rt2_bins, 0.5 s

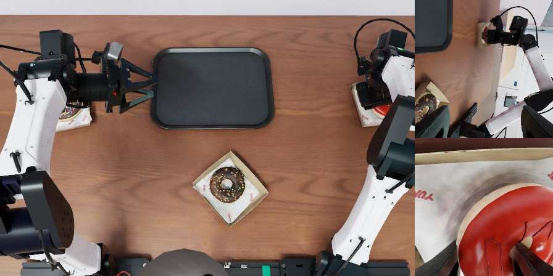R 444 -452 27, 5 -36 -93, 10 -93 36, 40. L 366 138 249, 21 -92 -33, 8 -32 94, 54. Camera 2 21 890, 36 -1 -93, 0 -100 1

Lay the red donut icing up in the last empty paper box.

0 129 127 148 123 121 128 107 128 128 128 128 128 128 112
